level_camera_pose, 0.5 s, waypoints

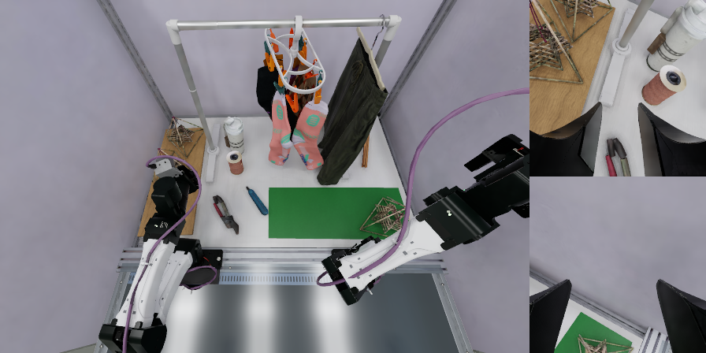R 522 403 227, 88 6 47, 47 0 -88, 86. L -293 650 386, -14 26 95, 93 -28 22, 37. Camera 865, -3 87 49, 100 3 0
R630601307588506547547500412086 L427663346486526595593472522037

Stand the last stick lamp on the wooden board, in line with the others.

L457667335544529585589479461038
